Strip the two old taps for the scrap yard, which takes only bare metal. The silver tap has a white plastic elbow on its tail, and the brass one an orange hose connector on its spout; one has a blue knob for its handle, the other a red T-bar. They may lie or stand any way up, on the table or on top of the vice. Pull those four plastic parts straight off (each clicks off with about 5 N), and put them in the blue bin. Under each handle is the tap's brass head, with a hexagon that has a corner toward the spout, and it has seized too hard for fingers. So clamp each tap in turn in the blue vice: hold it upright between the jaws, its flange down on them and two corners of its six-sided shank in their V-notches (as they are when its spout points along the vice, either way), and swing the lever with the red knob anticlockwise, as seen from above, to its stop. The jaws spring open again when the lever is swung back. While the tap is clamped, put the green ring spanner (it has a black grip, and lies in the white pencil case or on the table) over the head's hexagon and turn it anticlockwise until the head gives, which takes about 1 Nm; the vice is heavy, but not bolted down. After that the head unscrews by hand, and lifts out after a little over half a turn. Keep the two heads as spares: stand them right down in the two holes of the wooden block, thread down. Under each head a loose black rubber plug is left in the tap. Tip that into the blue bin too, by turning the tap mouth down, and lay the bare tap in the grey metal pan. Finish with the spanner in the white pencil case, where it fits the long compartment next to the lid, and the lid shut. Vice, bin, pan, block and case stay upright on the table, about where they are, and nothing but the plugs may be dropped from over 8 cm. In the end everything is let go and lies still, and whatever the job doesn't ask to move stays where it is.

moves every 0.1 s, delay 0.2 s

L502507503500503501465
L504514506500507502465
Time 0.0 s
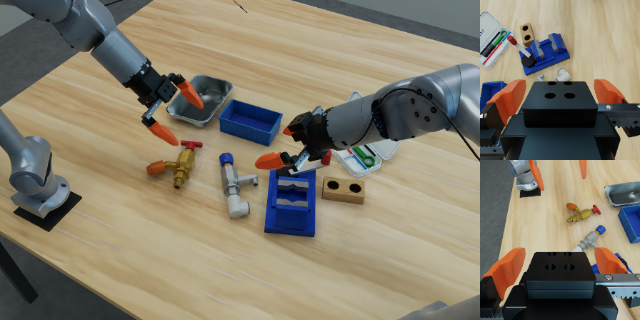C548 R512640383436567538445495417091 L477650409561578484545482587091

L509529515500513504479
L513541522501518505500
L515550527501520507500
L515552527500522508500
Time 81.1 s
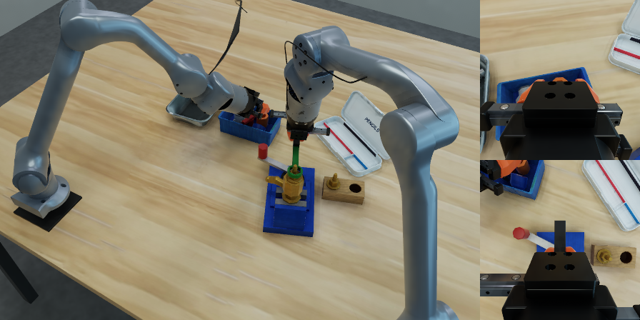C548 R531682430505594534401501512014 L514696475544568558420499561040

hold
hold
hold
R495501499500495500490
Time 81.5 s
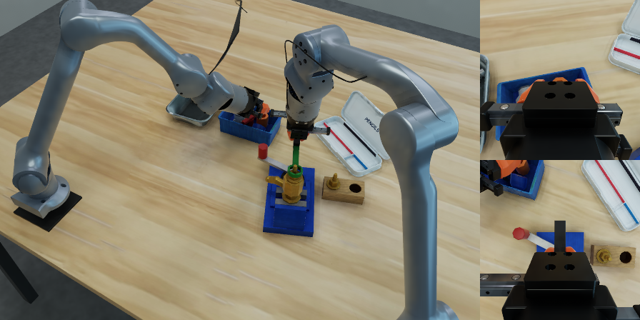C548 R531681430505594534401501513014 L514696475544568558420499561040

R490501499500490500490
R486500499500486500490
R483500498500483500490
R482500497500482500490
R483500496500482500490
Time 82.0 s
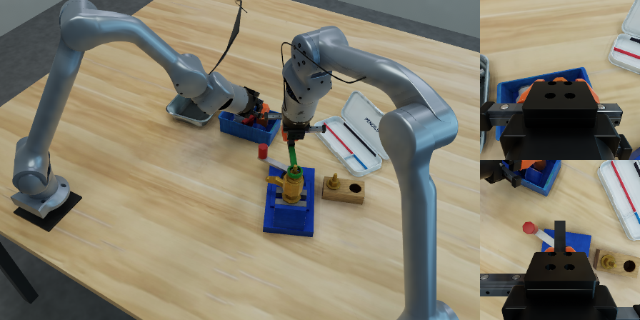C548 R527682429499594534400501495014 L514696475544568558420499561040

R483499495500481501490
R484499494500481501490
R485500493500482500490
R485500492500482500490
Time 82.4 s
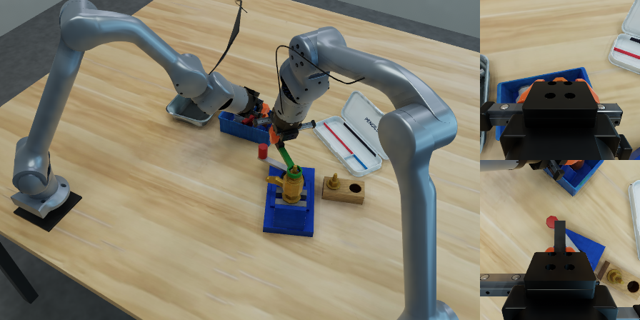C548 R519681428489594533406500467014 L514696475544568558420499561040

R485500491500482500490
R486500490500482500490
R487500489500483500490
R488500489500483500490
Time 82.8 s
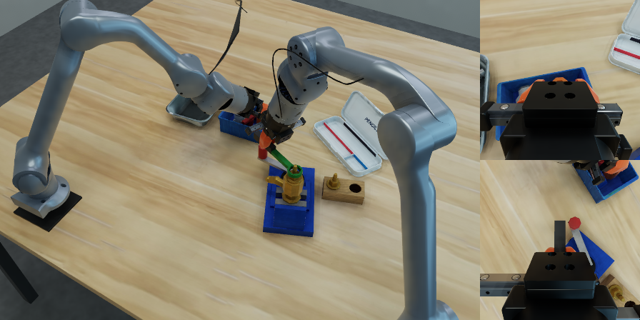C548 R513681424480594528419500442014 L514696475544568558420499561040

R491500492500488500490
R494500495500493500490
R496500497500496500490
hold
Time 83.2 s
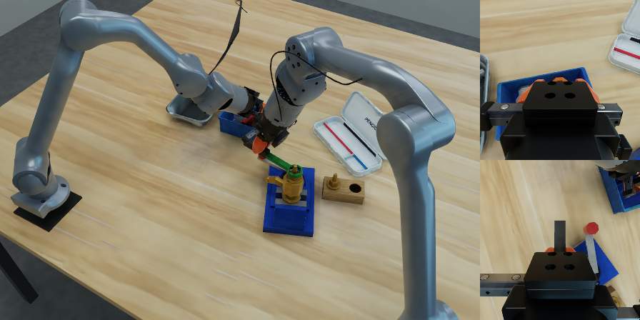C548 R509681421475594524432501426014 L514696475544568558420499561040

hold
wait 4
R502499501500502500490
R503497503499505500490
R503492503500504500490
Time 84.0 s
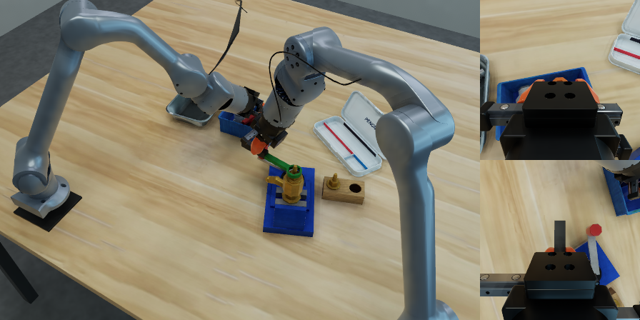C548 R508681420474594523434500425014 L514696475544568558420499561040

R503489503500502500490
R503482503
R503478504
R519483516501504500490
